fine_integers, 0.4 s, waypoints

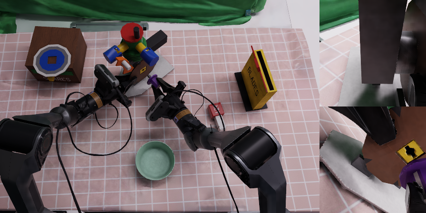R 418 -1 81, 84 52 -17, 48 -53 70, 24. L 438 82 81, 65 -72 -25, -74 -67 0, 3. Camera 10 -3 912, 37 -1 -93, 1 -100 1
41766,-134,8077,17943,14348,19132,2365,43788,8154,8087,19692,-8716,15303,289

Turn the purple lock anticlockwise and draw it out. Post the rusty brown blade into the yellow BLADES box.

39830,-2626,5950,21229,13623,17745,0,42628,7530,8151,19671,-8663,15264,0
